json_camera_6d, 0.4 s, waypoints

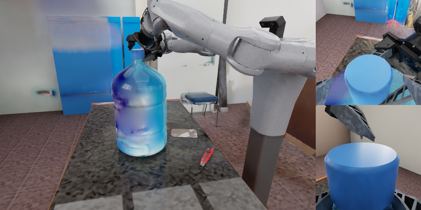R -89 -205 920, -53 51 -67, -83 -19 52, 54. L -81 -240 882, -39 24 89, 89 -15 43, 83. Camera 571, 0 -94 -34
{"right": {"position": [-0.089, -0.205, 0.920], "rotation": [-0.136, -0.836, -0.532, -0.834, -0.193, 0.517], "gripper": 0.054}, "left": {"position": [-0.081, -0.240, 0.882], "rotation": [-0.239, -0.959, 0.151, 0.890, -0.154, 0.430], "gripper": 0.083}}

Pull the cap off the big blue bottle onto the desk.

{"right": {"position": [-0.089, -0.205, 0.920], "rotation": [-0.136, -0.836, -0.532, -0.834, -0.193, 0.517], "gripper": 0.019}, "left": {"position": [-0.089, -0.235, 0.902], "rotation": [-0.239, -0.959, 0.152, 0.890, -0.154, 0.428], "gripper": 0.083}}
